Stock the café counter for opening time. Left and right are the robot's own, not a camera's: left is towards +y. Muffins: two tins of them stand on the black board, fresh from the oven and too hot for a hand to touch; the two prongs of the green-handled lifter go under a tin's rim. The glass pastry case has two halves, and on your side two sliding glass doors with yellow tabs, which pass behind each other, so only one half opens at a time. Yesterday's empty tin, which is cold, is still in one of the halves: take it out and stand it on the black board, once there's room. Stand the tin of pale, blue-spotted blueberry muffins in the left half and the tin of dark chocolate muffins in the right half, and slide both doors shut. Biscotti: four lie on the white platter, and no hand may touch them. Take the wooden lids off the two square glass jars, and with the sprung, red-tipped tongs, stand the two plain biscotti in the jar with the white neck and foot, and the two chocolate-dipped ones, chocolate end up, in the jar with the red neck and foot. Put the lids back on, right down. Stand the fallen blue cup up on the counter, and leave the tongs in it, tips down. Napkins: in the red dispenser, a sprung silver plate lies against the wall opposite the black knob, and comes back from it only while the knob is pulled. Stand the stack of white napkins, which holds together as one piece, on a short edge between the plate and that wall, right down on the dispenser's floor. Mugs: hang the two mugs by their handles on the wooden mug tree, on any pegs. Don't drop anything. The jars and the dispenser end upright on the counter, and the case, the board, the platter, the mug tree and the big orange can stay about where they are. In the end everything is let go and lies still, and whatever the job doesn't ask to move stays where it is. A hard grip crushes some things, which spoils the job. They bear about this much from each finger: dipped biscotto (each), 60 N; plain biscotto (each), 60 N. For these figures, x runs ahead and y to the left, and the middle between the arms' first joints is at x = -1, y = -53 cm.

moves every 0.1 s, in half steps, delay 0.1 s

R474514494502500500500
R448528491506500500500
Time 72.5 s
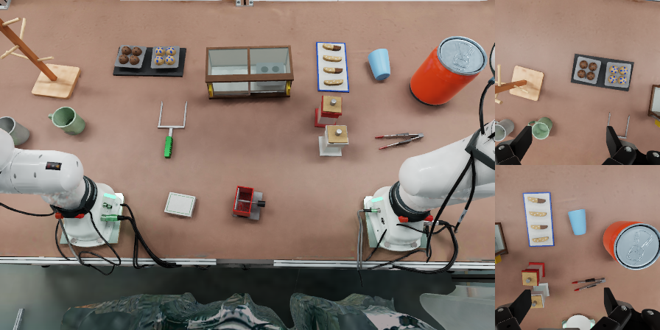C569 R634638439500600490600499495089e628593331 L369635451495600504599505511089e364592333

R424542487508500500500
R432534481508500500500
R430532471510502500500
R430528465512502502500
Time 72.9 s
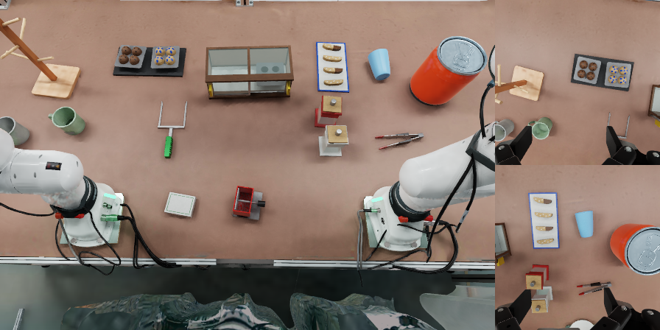C569 R625644441501600492600499496089e626592329 L369635451495600504599505511089e364592333

R424532463514502502500
R438526465510502502500
R434528465510504502461
R430532467512504502461
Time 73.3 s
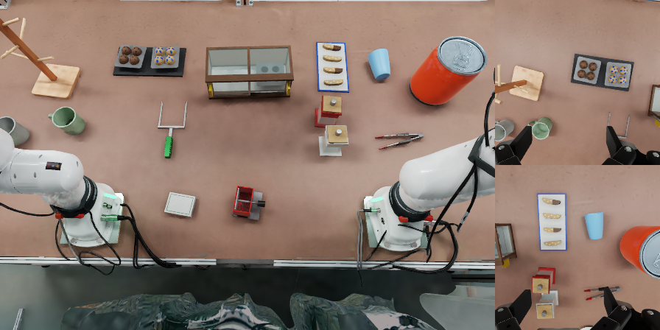C569 R614650438501600496600499497088e625591323 L369635451495600504599505511089e364592333

R422538469514504502462
R436528469510502502478
R434528467510502502494
R432528469512504504500
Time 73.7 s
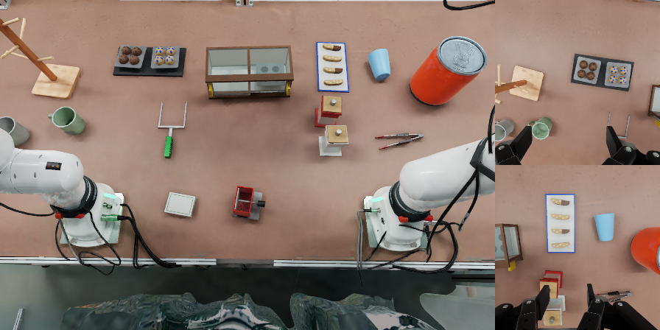C569 R605655436501600499600499498050e624590319 L369635451495600504599505511089e364592333

R424534471514504504500
R438526471510504504500
R436528469510502504500
R432528469512504504500
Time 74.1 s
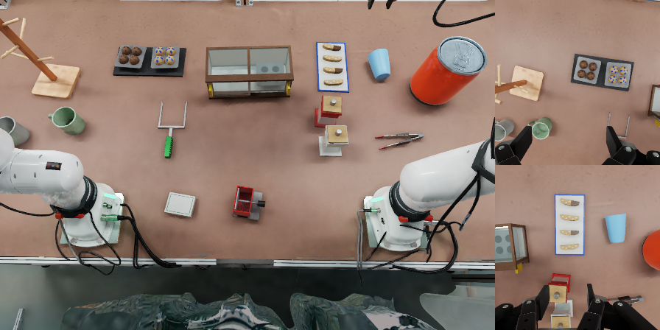C569 R595661434501600503600499498050e623590316 L369635451495600504599505511089e364592333

R424532469512504504500
R438524471510504504500
R438524471510502504500
R436526473512502504500
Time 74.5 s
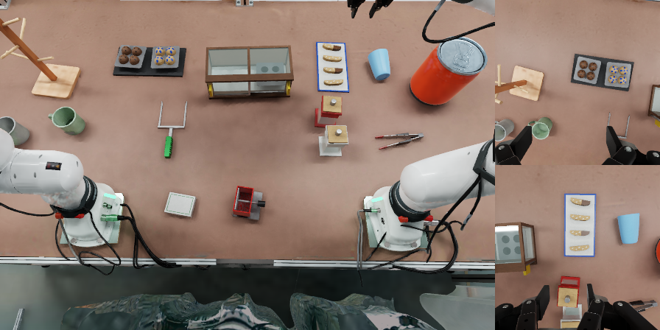C569 R583667432501600507600499499050e622589314 L369635451495600504599505511089e364592333

R426530471512504502500
R442522473510504502500
R440524473510504502500
R440526477512502502500
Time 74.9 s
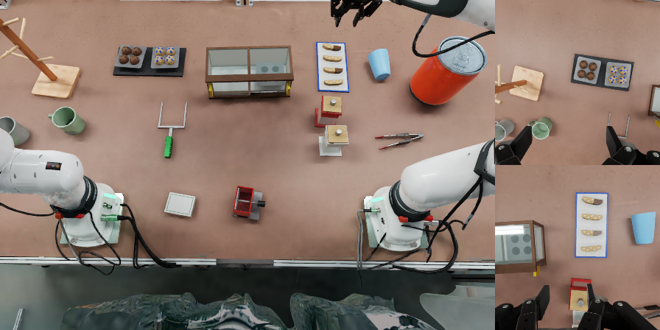C569 R573672430500599510600500499050e621589313 L369635451495600504599505511089e364592333

R432530477514502500500
R448524481512502500500
R444526481512502498500
R442530487512504498500
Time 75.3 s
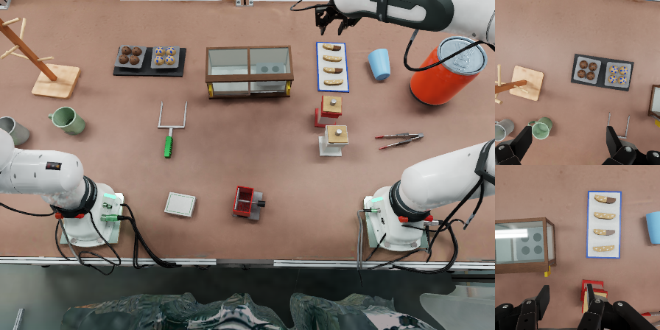C569 R563677427499599514600501499050e620590312 L369635451495600504599505511089e364592333

R432536487514504498500
R444530491510502498500
R440534493510502500500
R434536497510502500500
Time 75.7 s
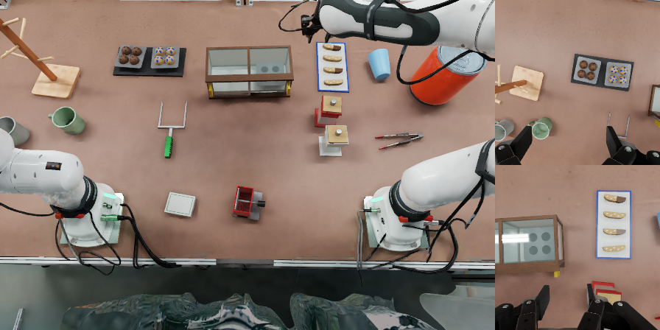C569 R553683423499598519600501499050e618590313 L369635451495600504599505511089e364592333

R424542497512502500500
R438536497510502500500
R434538495510502500500
R432538497510502500500
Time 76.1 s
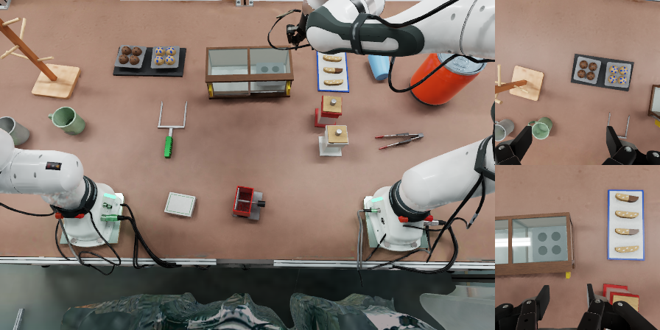C569 R544688422499597523600501500050e616590316 L369635451495600504599505511089e364592333

R422540495512502500500
R436532497508500500500
R430534495508500500500
R426534499510500502500
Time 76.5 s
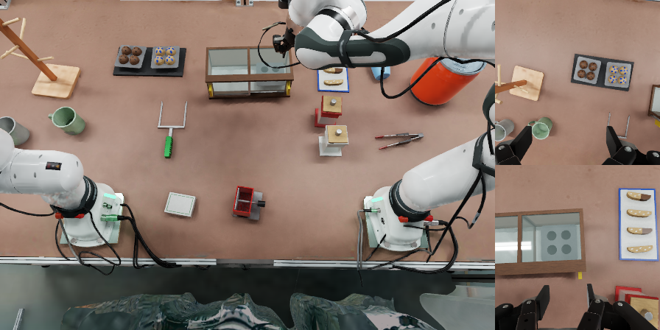C569 R535694420500596527600500500050e614591320 L369635451495600504599505511089e364592333

R414538499512502502500
R428530501508502502500
R422532499508502502500 L512522484
R418532503508500502500 L524546470
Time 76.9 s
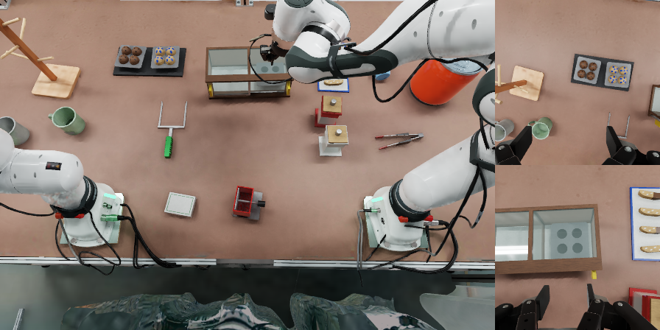C569 R525700417500595531600500501050e610593325 L370635451495600504599505511089e365592332

R408536501510500502500 L533564454500502500500
R424530501508500504500 L531554454
R420534501508502504500 L533552444502500498476
R418534501508502504500 L533552438502500498476
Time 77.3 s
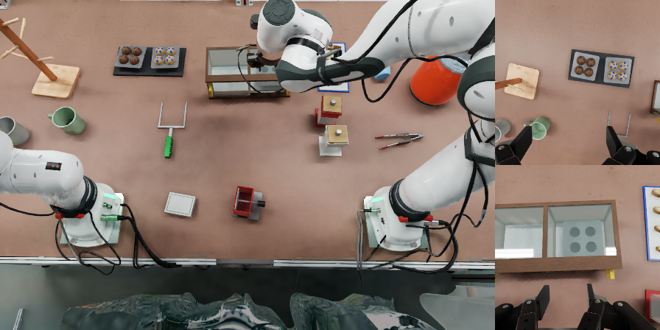C569 R516705416500594534600499501050e606595331 L373644448494600503599505509089e365591329

R408538499510502502500 L537562434502500496477
R422530501508502502500 L533550444502498496495
R420534501508502502500 L535552442
R422534505508502502500 L537554442504498496500
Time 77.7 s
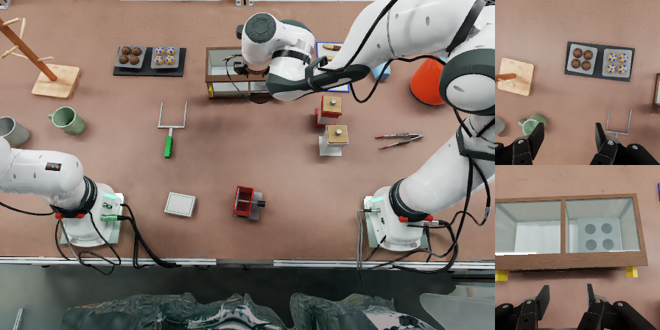C569 R505710413499593538600500502050e600599336 L377652442494600502600506508065e365590322

R416538505510502500500 L543562437504500496500
R432530505508502500500 L535548446
R428532503508502500500 L537552444
R424534505510502500500 L537554442502498494500
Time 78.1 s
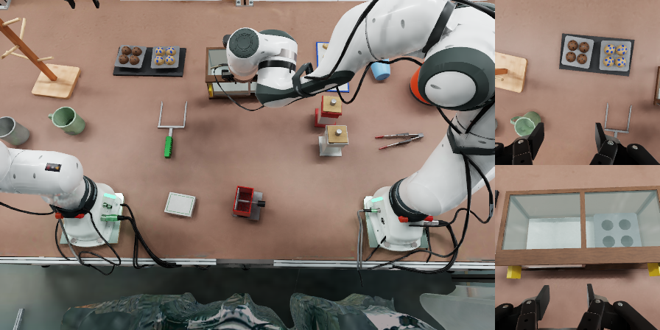C569 R495716412498591540600501503050e594604341 L382661435494600502600506506065e365589316

R416536503512504500500 L541562438502498494500
R430530505510504500500 L535546448502498494500
R426532503510504500500 L535548446502498494500
R422534505512502500500 L537550446504500494500
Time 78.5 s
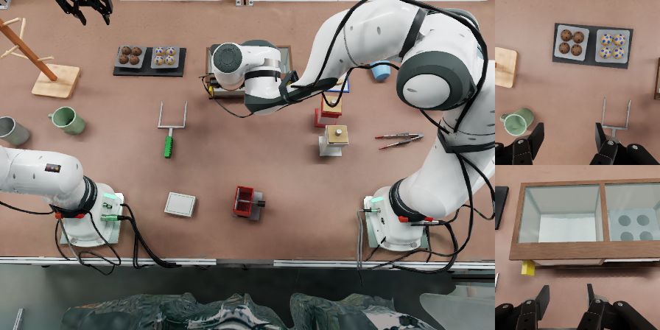C569 R485722409498590543600500503050e587610344 L386671429495600501600505505065e366589312

R414536505512502500500 L541558440504500494500
R428530507510504500500 L535546448
R426534509510504500500 L535548446
R424538511512504500500 L537550444
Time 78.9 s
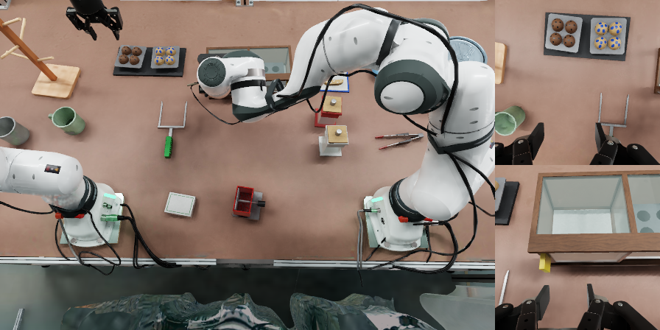C569 R474728407499588547600500504050e578618345 L391680422495600501600504504065e366589308

R416542513514502502500 L541558440502498496500
R432534511512502502500 L533544450
R448536523508504502500 L533546448
R468534536506504500500 L535548448504498494500
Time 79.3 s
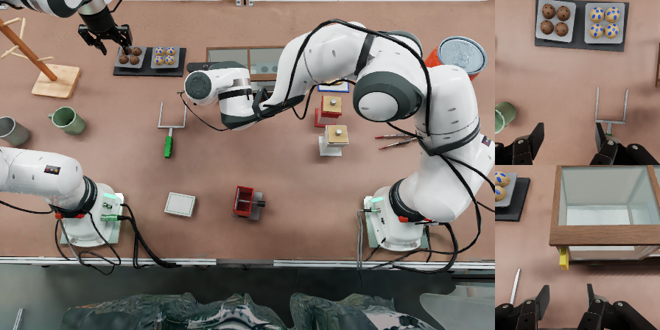C569 R465735407498587550600499504050e571625346 L396689416495600500600505503065e366589305

R479534550506504500500 L541556442504500494500
R485524544506504502500 L533542452504498494500
R485528542506502502500 L533544450
R485530542 L533546448502498496500
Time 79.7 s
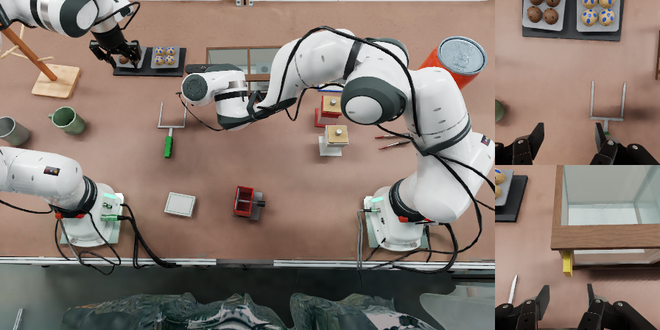C569 R464740411500586550600499502050e568631348 L400697411496600500600504502065e366589304

R483534544 L539556444
R482526538 L533542452
R482516528 L535546452502498496500
R482504518 L537550452502498494500
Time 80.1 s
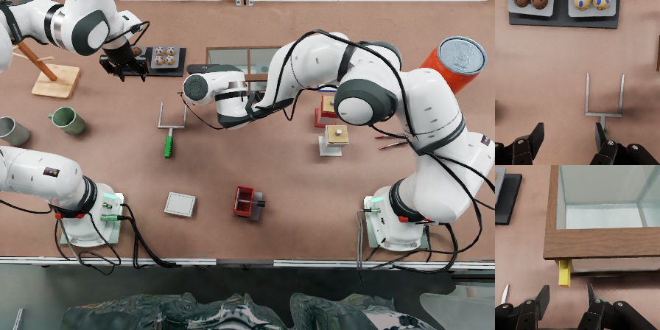C569 R464746416500586551600499501050e567635349 L405707404496600500600504501065e367590303

R484496512 L541558448502500494500
R484492510 L533546458
R488494508 L535550458
R492498504 L539556458
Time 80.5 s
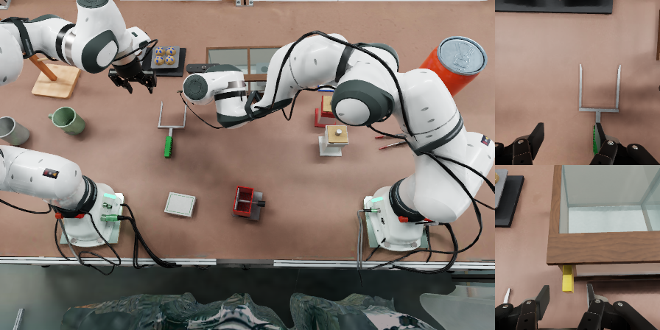C569 R463745417499585552600500502050e566636350 L409714398497600500600503500065e367590303

R496502502 L547568453
L540556462
R518502502 L539558458498498496500
R536500502498500500500 L539560456
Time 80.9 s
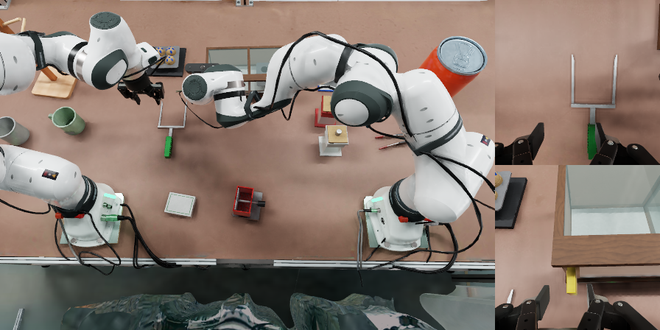C569 R462745418499585552600500502050e566637350 L414722392497600501600503499065e368589305

R556500499 L543568449498500494500
R556498495 L535554458
R570490493496502498500 L532558460
R576482491 L528558466
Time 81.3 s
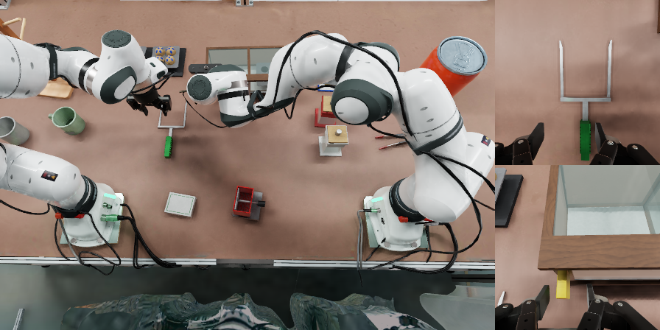C569 R465748419498585552600500504050e567636351 L418731386498600500600502498065e370589310

R578476489 L526558468
R574476487496502500500 L524554470
R574478485 L518548480
R570478485 L512540488
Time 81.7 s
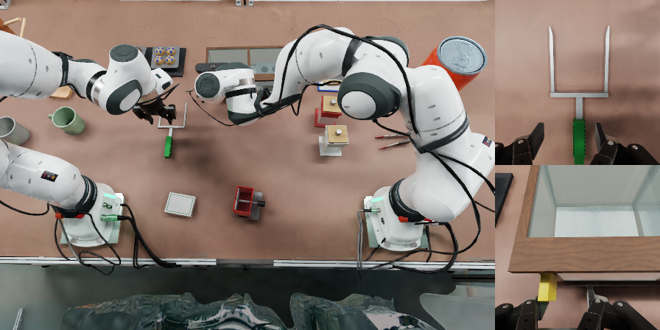C569 R471748419498586550600500504050e570632352 L421740382500600500600500498065e373590316

R568480487 L508534494
R562480487 L504528498
R558480487 L502524498
R556480485498504500500 L500522500
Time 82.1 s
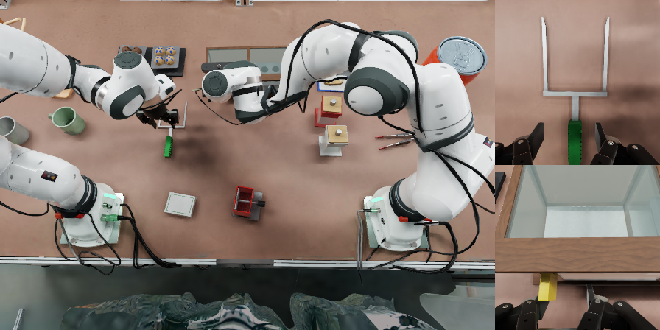C569 R476747419498587550600500504050e573629352 L422745381500600499600500499065e375591321

R556480485 L500522500
R554480487 L498522502
R548480487 L498516502
R542482487 L496510504
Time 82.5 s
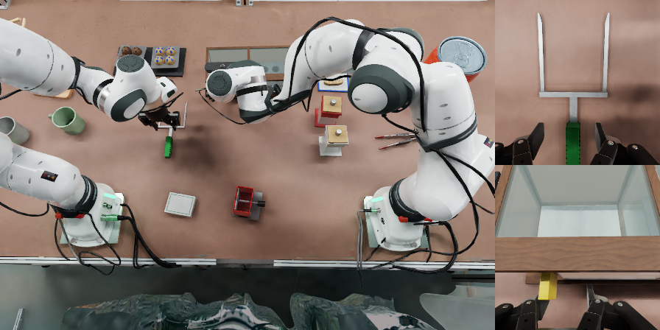C569 R478747419498587549600500504050e574627352 L423747380500600499600500499065e376591324

R538482488 L496506504
R534482488 L496502506
R534482490 L496500506
R534482490 L496500506
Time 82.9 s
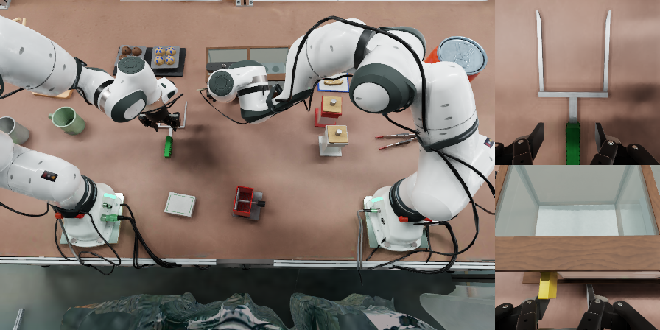C569 R479747419498587549600500504050e575626352 L423748380500600499600500499065e376591326

R532482490 L496500504
R528488490
R522498488
R512506490
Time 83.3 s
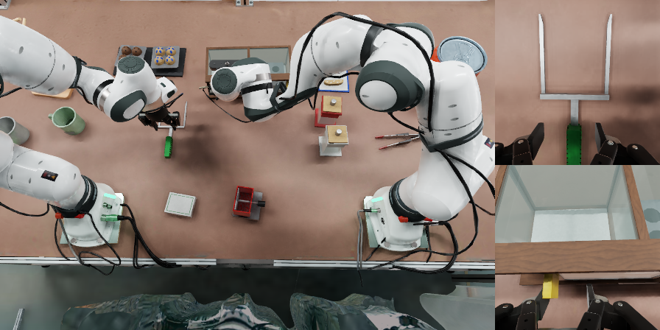C569 R482744419498587550600501502050e576623351 L422748381500600500600500499065e376591326

R502510492
R496510496
R492508500
R492506502
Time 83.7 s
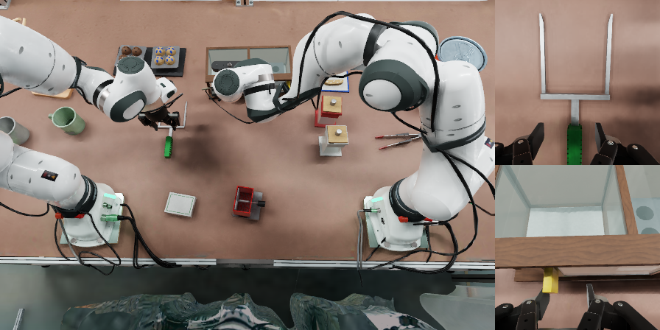C569 R484744417499587550600500502050e577622350 L422748381500600500600500499065e376591326

R492506502
R492506502
R492506502
R492506502
R492506502
R492506502
R492504504
R492502504
R494500504
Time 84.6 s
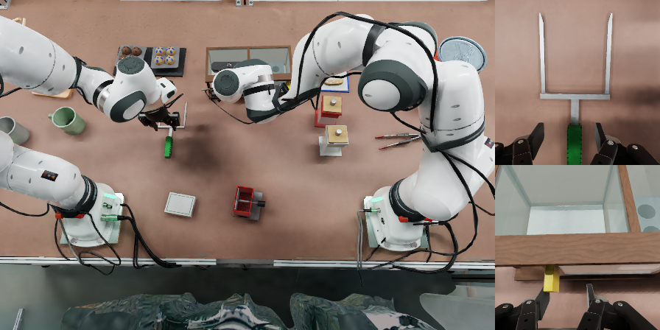C569 R484745417499587549600500502050e577622350 L422748381500600500600500499065e376591326

hold
hold
R530500500498500498500
R560500499496500498500
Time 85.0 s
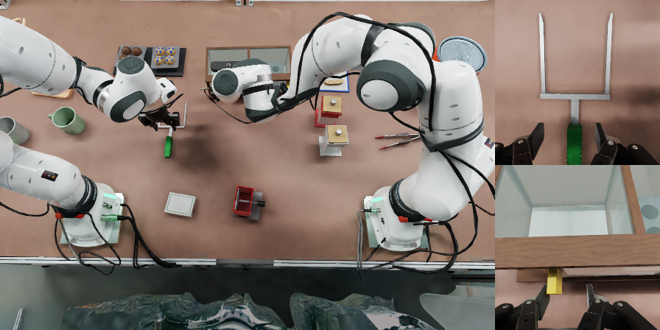C569 R483745418498587549600501502050e577623351 L422748381500600500600500499065e376591326

R580500499
R590494495494498498500
R592486491
R576478487
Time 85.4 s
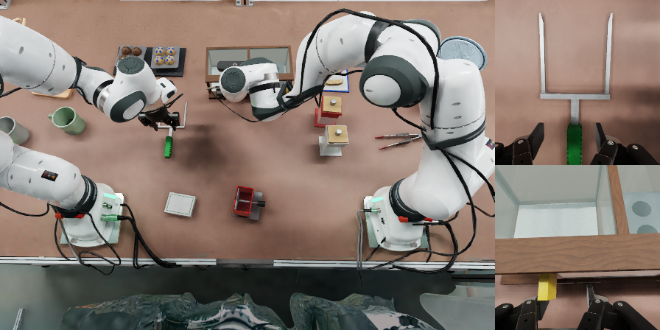C569 R490748419498588547600501501050e580621352 L422748381500600500600500499065e376591326

R568476485
R560476485
R558476487
R556478489500500498500
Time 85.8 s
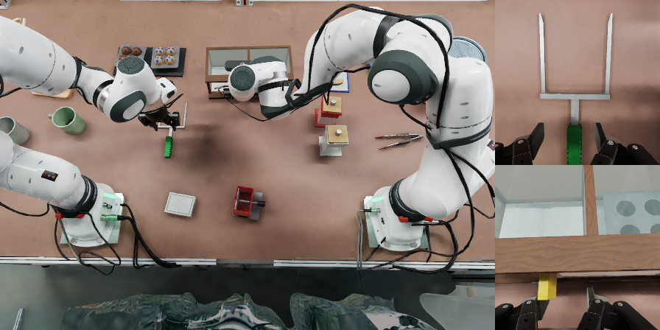C569 R495748419498589546600501502050e583618352 L422748381500600500600500499065e376591326

R554478491
R554478491
R552478491
R552478491
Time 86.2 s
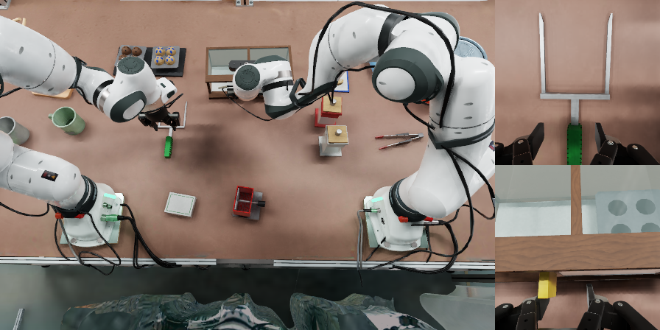C569 R498748419499589545600501502050e584617352 L422748381500600500600500499065e376591326

R546480491
R540480492
R534480492
R532480492
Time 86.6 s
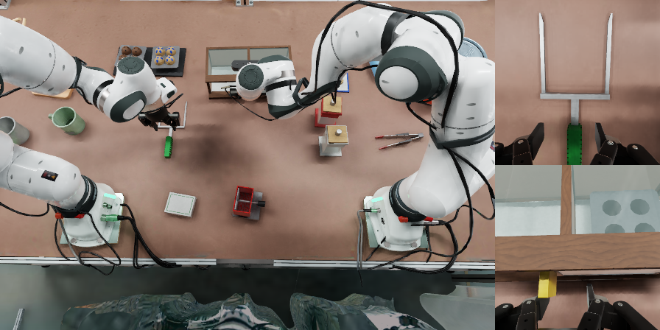C569 R500748419499589545600500502050e585616351 L422748381500600500600500499065e376591326

R530480494
R528480494
R522484494
R514490494
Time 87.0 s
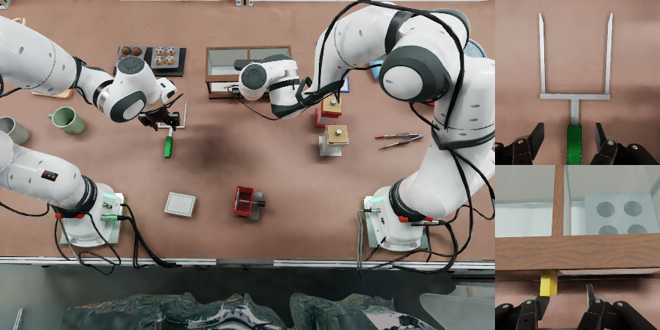C569 R504745418499589546600500502050e587614350 L422748381500600500600500499065e376591326

R504496496
hold
R502506500
R502506500
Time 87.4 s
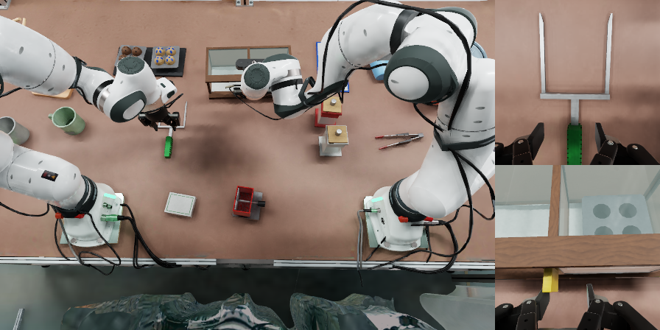C569 R504744418498589546600500503050e587612349 L422748381500600500600500499065e376591326

R488500492 L502510500
R474494484 L504520500
R472466472 L504526498
R472438466 L504532496
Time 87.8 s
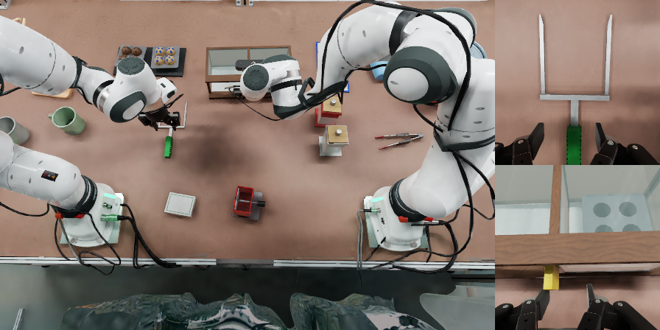C569 R503744417499589546600500503050e587612348 L422748381500600501600500499065e376591326

R474418462 L504532496
R508416466492500500500 L502532498
R542424468488498498500 L502532500
R558444475486498498500 L502528502
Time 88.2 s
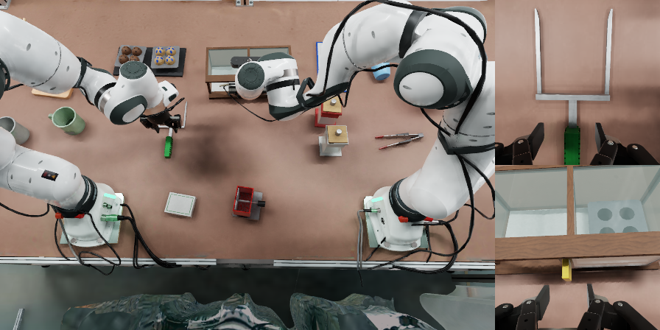C569 R501734413499588547600501501050e590608343 L423751380500600501600500499065e377592330

R576464487484498498500 L502528504498502500500
R584478491482496498500 L502526504
R586488495480496500500 L504526506
R558492495484496502500 L506522506
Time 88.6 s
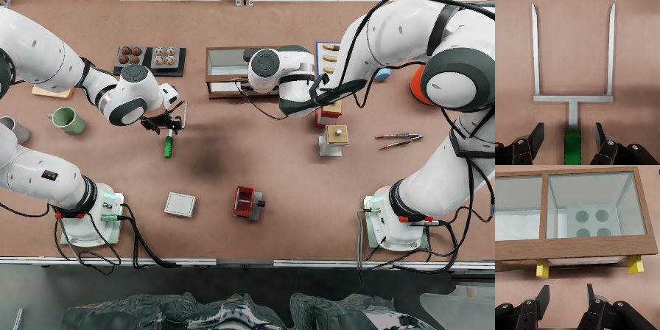C569 R513729412501591542600498500050e597601339 L423754380500600501600500498065e377593333

R558488495484496504500 L508518504
R558486493484494504500 L508514506
R568484495482494504500 L508510506
R550484497488494504500 L508508506
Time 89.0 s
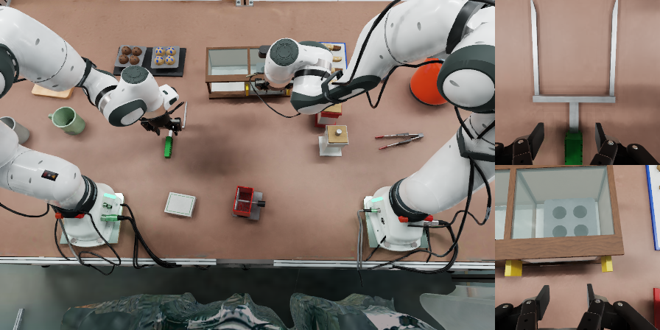C569 R525728412502594535600498500050e603598336 L422755380500600501600500499065e378594335

R554482499488496504500 L508508506
R558480497486496504500 L508508506
R568480499484494504500 L508508502
R548480503490494506500 L504506500
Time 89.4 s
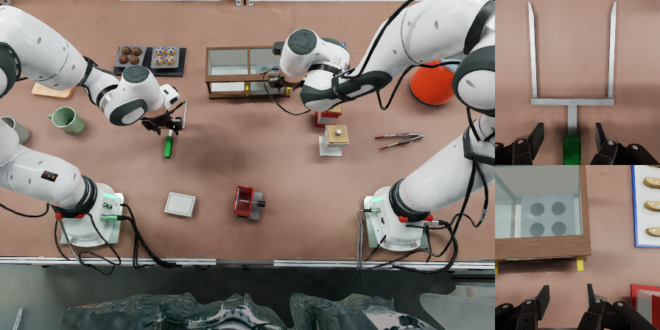C569 R537728412502596529600497500050e608595332 L423756380500600501600500498065e378594336

R522482504494494506500
R496486498498494506500
R480490496498494506500 L498496500
R476490498498494506500 L498496500
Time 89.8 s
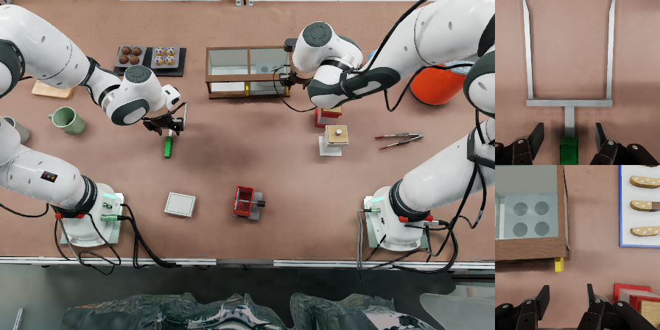C569 R544727412502596527600497500050e611594329 L424757380500600500600500498065e379595338

R476490502498496506500 L498496500
R482490504498496504500 L498496500
R488492508 L498502500
R492494508 L498506500
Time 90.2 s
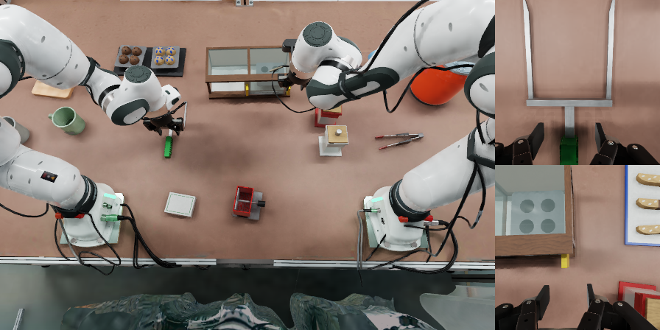C569 R542726412500597526600500502050e611594329 L424757380500600500600500498065e379595338

R494496506 L498512500
R496500504 L500518500
L502518498
L504516496
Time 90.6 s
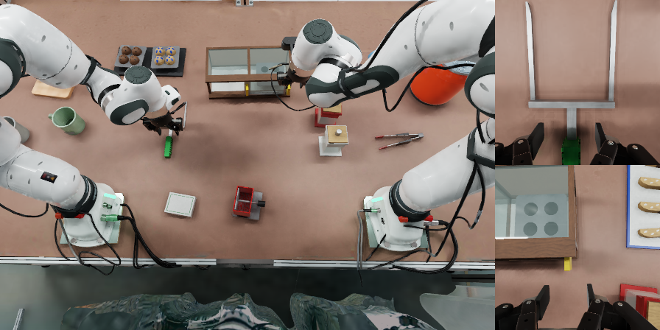C569 R541725413499597526600500503050e611594329 L423757381499600501600501498065e379595338

R500504498 L504512498
R500504498 L504508500
R500504498 L504506500500500498460
R500504498 L504504500500500498460
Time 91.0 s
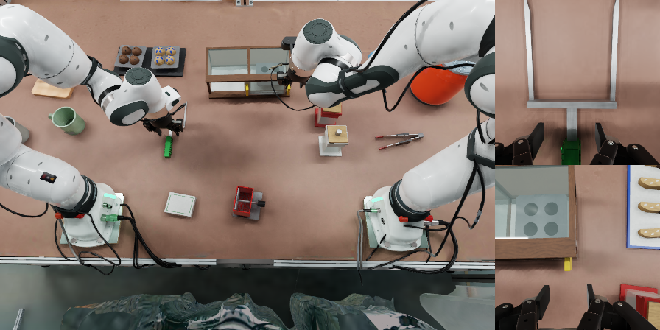C569 R541725413499597526600500503050e611594329 L423759380499600500600501498065e379596340

R500504500 L504504500500500498460
L502502498498500500460
L500502500500500500470
L500500500500500500476
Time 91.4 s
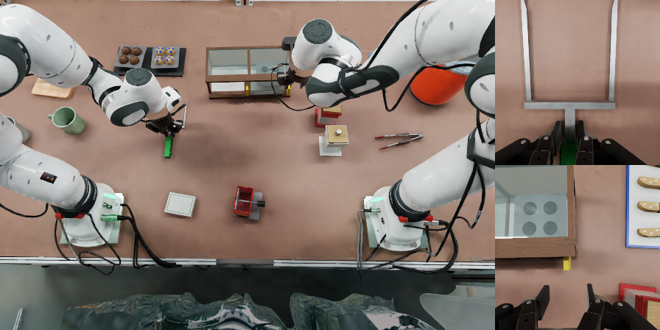C569 R542725412500597526600500502050e611594329 L423759380500600500600500498012e380596340

L500498500500500500489
R498502500 L500498500500500500489
R498504500 L500498500500500500489
R498504500
R498504500
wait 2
L492478520
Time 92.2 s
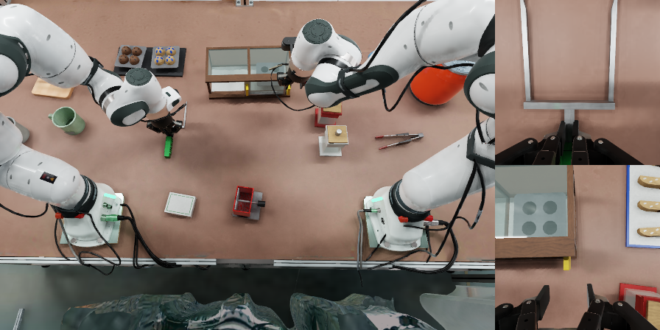C569 R541725412500597526600500502050e611594329 L423759380500600500600500498012e380596341

L484456538500498500490
L483450542
L463448554500498502490
L445448559500496502490
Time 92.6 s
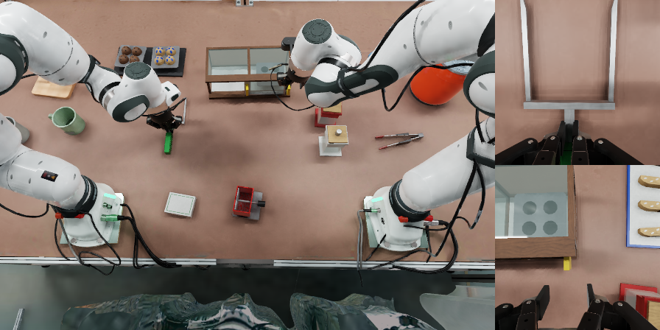C569 R541725412500597525600500502050e611594330 L423756386501600500600499500012e378596340

L437454559
L443464559
L455474555
L467482548500498500490
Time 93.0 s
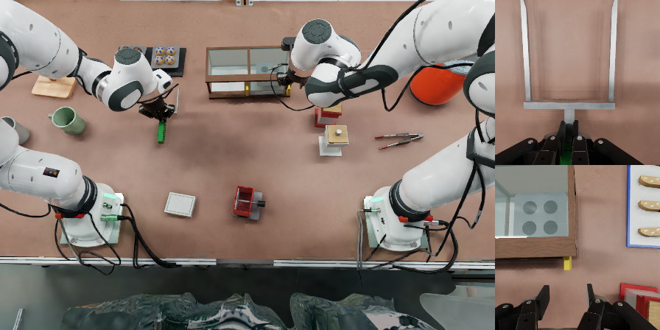C569 R541725412500597525600500502050e611594330 L415753396500600501600500502012e375595339

L476486536
L484496528
L490502522
L492506520
